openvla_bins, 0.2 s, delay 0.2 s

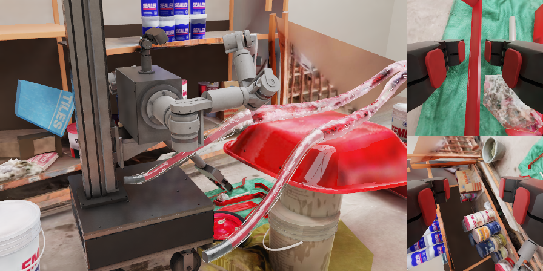R 248 -319 1960, 17 14 98, -9 99 -13, 106. L 153 346 2509, 53 57 63, 60 27 -75, 49. Base. Head 0 60. Camera 1218, 0 -94 -34

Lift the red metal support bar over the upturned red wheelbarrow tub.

128 128 128 128 128 128 255 128 129 128 128 128 128 121 128 128 128 128 128
